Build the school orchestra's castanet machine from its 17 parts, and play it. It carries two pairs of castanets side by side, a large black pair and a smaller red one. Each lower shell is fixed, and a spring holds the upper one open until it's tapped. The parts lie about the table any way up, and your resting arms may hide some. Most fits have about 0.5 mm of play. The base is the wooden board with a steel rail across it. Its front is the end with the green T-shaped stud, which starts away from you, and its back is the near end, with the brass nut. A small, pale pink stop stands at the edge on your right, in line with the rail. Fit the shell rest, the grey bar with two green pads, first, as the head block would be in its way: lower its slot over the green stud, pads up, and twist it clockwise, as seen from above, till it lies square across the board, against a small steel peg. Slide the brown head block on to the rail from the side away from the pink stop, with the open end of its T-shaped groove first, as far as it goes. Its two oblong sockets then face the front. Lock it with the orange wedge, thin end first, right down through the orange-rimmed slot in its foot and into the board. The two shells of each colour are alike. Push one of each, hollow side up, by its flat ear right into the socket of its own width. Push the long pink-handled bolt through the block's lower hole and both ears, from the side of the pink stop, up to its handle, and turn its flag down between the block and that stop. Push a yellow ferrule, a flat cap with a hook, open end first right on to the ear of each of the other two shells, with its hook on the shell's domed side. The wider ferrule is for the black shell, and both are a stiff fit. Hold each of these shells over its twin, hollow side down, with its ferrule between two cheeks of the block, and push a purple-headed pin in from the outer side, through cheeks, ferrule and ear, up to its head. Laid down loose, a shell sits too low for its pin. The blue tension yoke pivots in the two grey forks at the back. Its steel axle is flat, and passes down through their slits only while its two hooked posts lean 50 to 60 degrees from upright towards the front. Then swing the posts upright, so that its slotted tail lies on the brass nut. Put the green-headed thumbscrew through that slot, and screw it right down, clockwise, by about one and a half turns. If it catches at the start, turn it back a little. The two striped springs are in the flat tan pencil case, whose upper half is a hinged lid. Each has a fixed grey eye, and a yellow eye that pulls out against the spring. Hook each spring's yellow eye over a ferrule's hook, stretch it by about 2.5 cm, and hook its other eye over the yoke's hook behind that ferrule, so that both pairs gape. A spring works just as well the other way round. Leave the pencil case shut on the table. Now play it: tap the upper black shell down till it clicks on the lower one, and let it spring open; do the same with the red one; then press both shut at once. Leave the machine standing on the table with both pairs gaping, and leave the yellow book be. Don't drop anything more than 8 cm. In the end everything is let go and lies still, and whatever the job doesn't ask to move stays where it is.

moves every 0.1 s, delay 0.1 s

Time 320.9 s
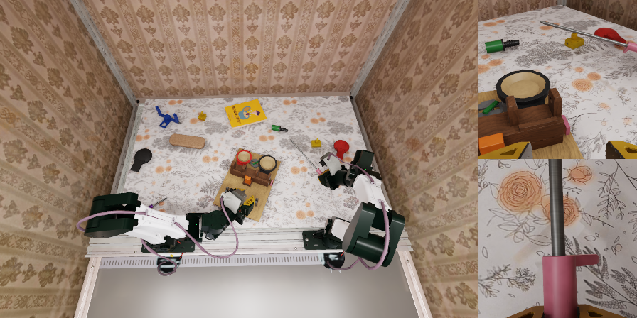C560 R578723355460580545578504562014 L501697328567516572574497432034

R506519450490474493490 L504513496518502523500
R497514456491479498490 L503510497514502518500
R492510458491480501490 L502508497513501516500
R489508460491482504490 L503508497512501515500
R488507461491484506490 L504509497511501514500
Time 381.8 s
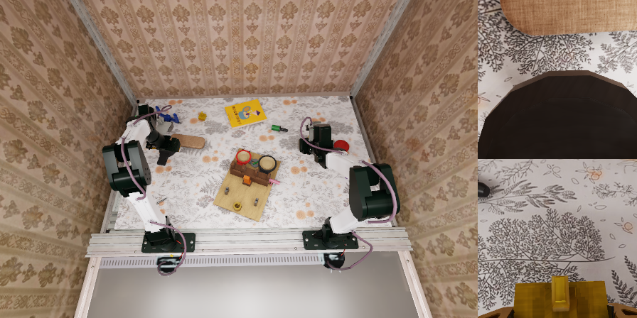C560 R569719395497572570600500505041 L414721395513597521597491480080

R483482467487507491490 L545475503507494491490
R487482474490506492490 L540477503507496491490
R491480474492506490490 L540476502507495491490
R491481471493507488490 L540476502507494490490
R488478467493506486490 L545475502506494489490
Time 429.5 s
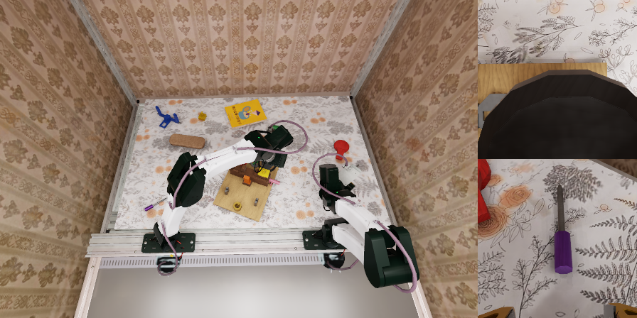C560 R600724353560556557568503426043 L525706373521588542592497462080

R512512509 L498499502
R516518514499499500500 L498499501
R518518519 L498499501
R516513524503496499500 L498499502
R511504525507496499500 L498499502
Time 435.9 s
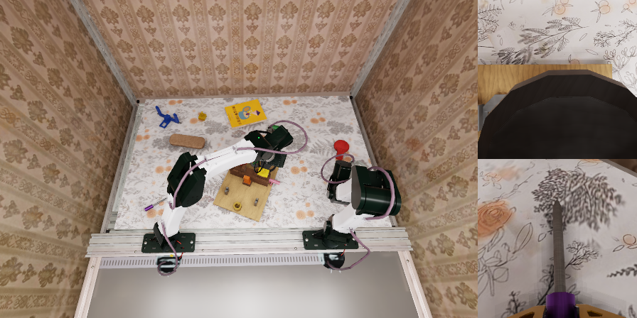C560 R613737363559556557568503427013 L524706373519588544593498463080

R500500500500500500487
R500500500500500500487
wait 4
R500497500
R500494500
R499487499
R498480499499499500490
R493477497497495500490
R488481494493491501490
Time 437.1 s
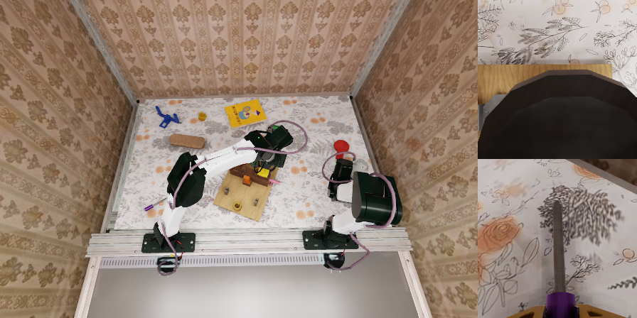C560 R614732365560554559568504427013 L524706373519588544593498463080

R481491489488485501490
R475498487484481502490
R471502486483477502490
R470502486483475502490
R469501487484474502490
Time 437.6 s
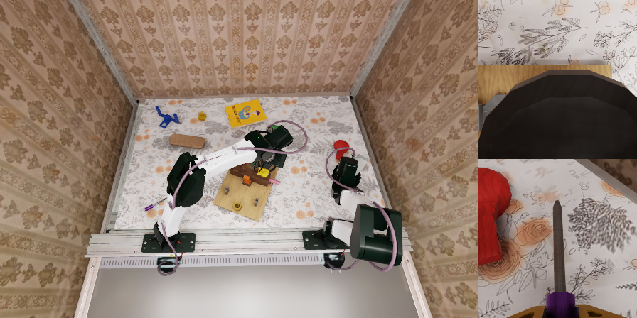C560 R608724363548559565580500441013 L524706373519588544593498463080

R468500487485473502490
R467499487486472502490
R467498487487472502490
R467498486488472502490
R467497486489472502490
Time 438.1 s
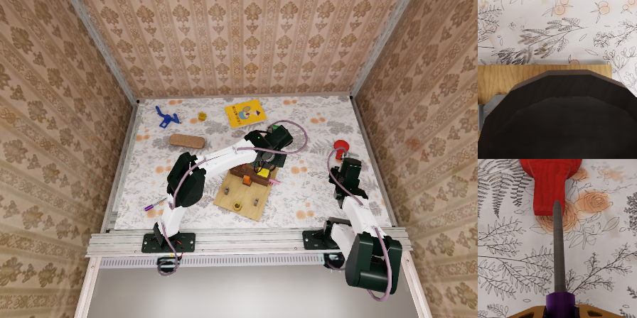C560 R597721360526567569595494470013 L524706373519588544593498463080

R466496486491472502490
R466495486492471502490
R466494486494471502490
R466493486495471503490
R465492486496471503490
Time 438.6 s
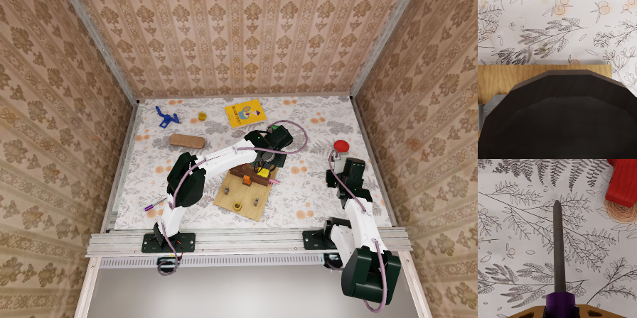C560 R587718357503573568600493502013 L524706373519588544593498463080

R464490486497470504490
R463490485498470504490
R463489485499470505490
R462489484500470505490
R462488484501471506490
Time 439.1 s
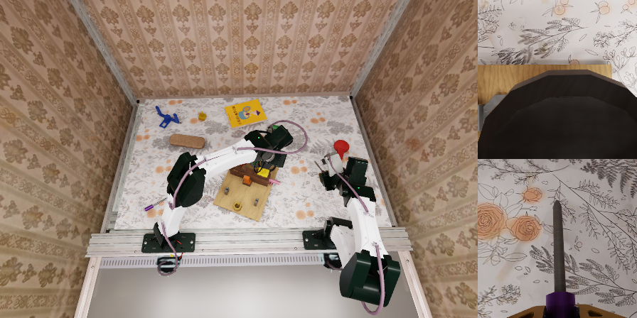C560 R577715354479574564593496535013 L524706373519588544593498463080

R462488484502471506490
R461488483503471507490
R460488483503470508490
R459487482504470508490
R459486482505470509490
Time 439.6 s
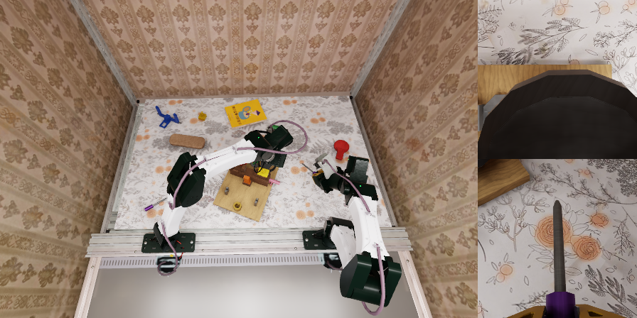C560 R567710352458570558578495562013 L524706373519588544593498463080

R459486481505471510490
R461486482506473511490
R464485482506475511490
R470486484505479510490
R474487485504482509490
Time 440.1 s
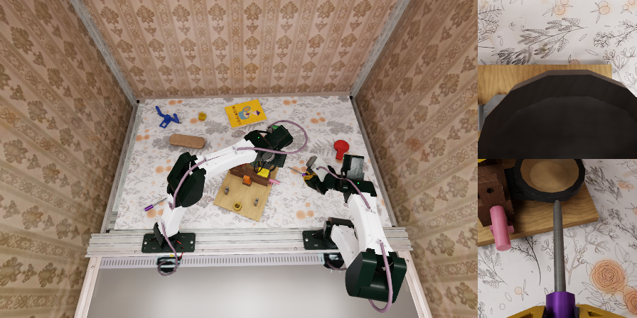C560 R556707349437562547556494582013 L524706373519588544593498463080

R477488486503485508490
R479489487503487508490
R481489488502488508490
R483490489502489507490
R484490490502490507490
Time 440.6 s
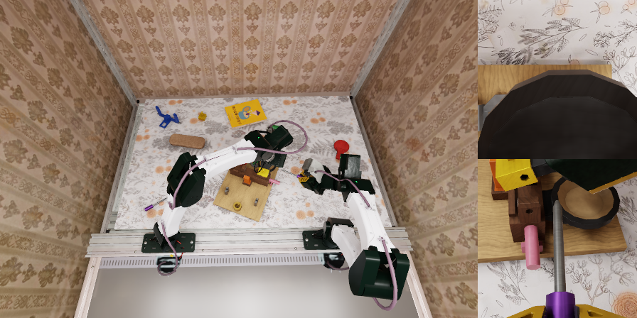C560 R550705347429557541545492589013 L524706373519588544593498463080

R484489490503490507490
R486490491502492507490
R489491493502493506490
R491493493501495505490
R492494493500496505490
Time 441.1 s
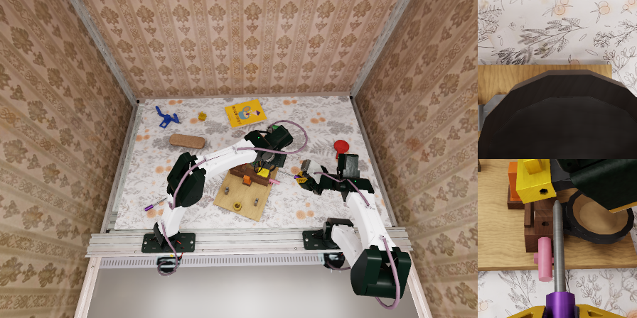C560 R548704346425555537539491592013 L524706373519588544593498463080

R492494493500496505490
R492494493500496505490
R492494493500496505490
R493494493500496505490
R493494493499496505490
R493495493499496505490
R493495493499496505490
R493494493499497505490
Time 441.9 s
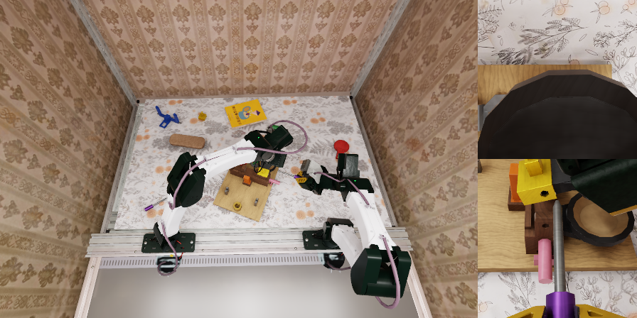C560 R548704346424554537539491592013 L524706373519588544593498463080

R493494493499497505490
R493494493499497504490
R493494493500497504490 L500501500
R493494493500497504490 L500502501499500501490
R494494493500497504490 L500505501498501502490
R494494493499497504490 L499507502497501502490
R494494493499497504490 L500508503497501502490
R494494493499497504490 L501510504496501502490
R494494493499497505490 L503510504496501502490
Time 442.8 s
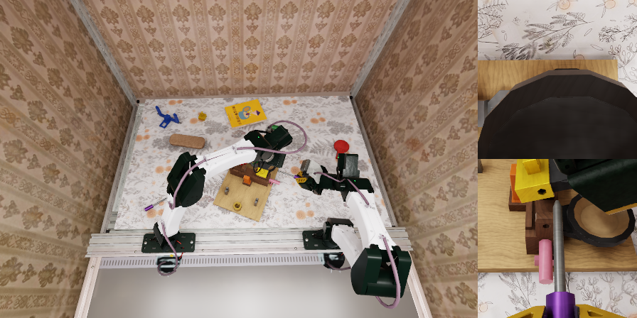C560 R548704346424554537538491592013 L523707373518589543593499463080

R494494493499497505490 L505511504496502501490
R493494493499497504490 L506512503496502501490
R493494493499497504490 L506516503495502502490
R494494493499497504490 L506516503496501502490
R494494493500497504490 L506516503496501502490
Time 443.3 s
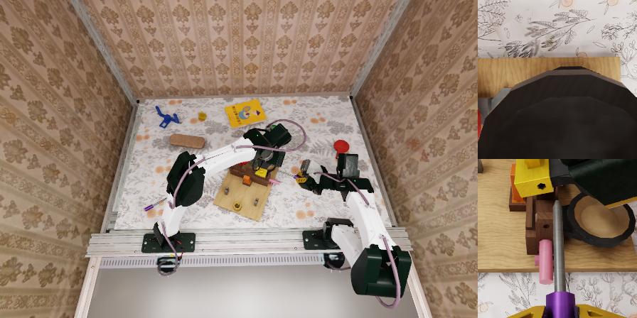C560 R547704346424554537538491592013 L522706374518590541593499462080

R494494493499497504490 L505516503496501502490
R494494493499497504490 L506515503497501502490
R494494493499497504490 L506514503497501501490
R494494493499497504490 L506513503497501501490
R494494493499497504490 L506513503497501501490
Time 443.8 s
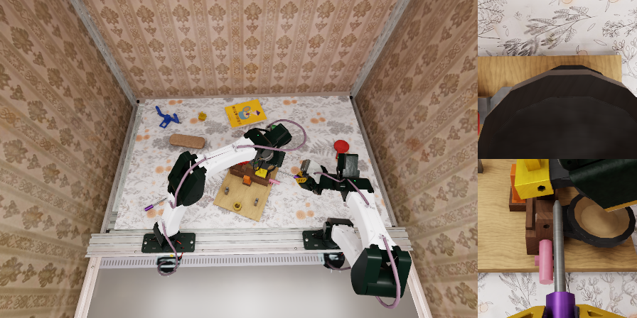C560 R547704346424554537538491592013 L522707374517590540593499462080

R494494493499497504490 L506513503497501501490
R494495493499497504490 L506513504
R495496494499498503490 L506513504
R497498495 L504512502
R498499496 L503509501
R498499496 L503508501
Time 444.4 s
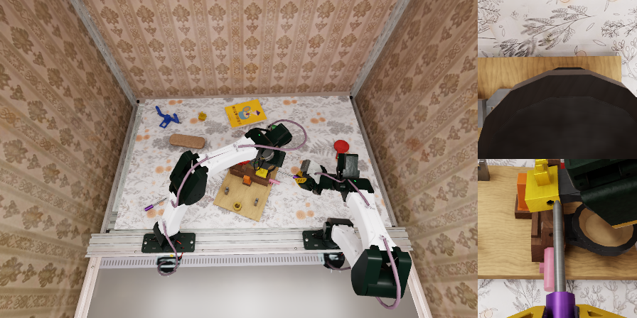C560 R546703345422552536537491593013 L523708374517591539593499462080

R498500496 L503508501
R498500496 L503508502
R498500496 L503508502
R499500496 L503508502
R499500496 L503508502
R499500496 L503508501
R499500496 L503507501
R499500496 L503506501
R499500496 L503506501
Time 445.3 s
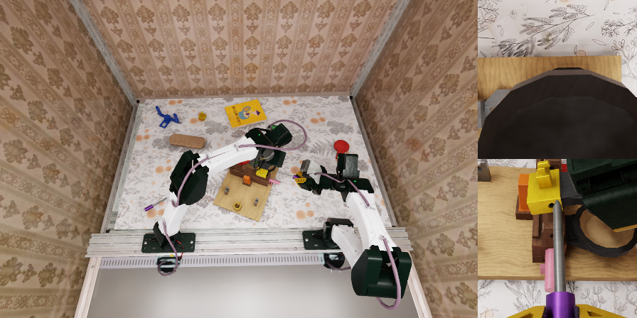C560 R546703345422552536536491593013 L523709374517591538592499462080

R499500497 L503506501
R499500498 L503505501
L502505501
L501503500
hold
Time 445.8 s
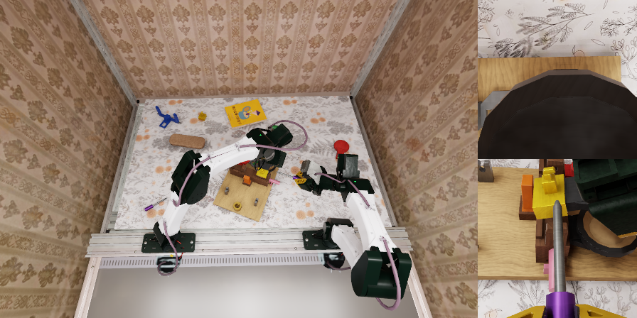C560 R546703344422551535536492593013 L524710374517591538592499462080

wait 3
L500502501
L500503501
L500503501
L500504501499500501490
L500504501
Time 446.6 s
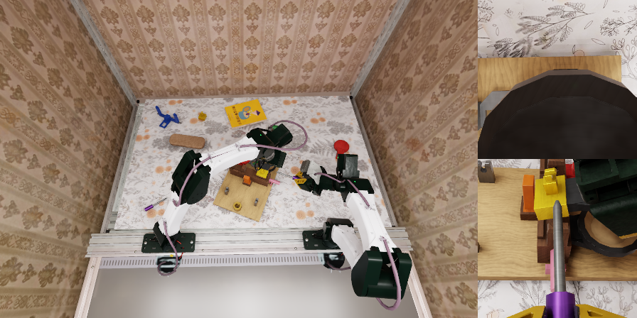C560 R546703344422551535536493593013 L524711374517591537592499462080

L500504500
L499504500498500501490
L499503500
L499504500
L499504499498500501490
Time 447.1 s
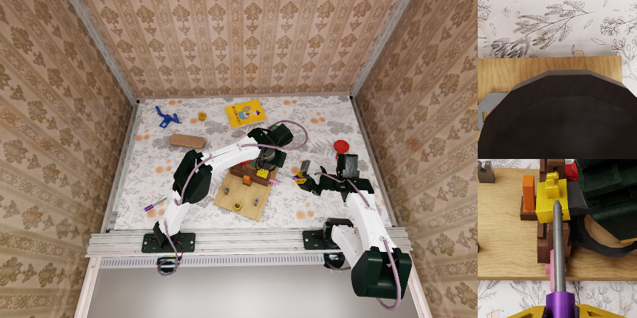C560 R546703344422551535536493593013 L524712375516592536592499462080

L499504499
L499505499
L499505500498500501490
L499505499
L499505499498500502490
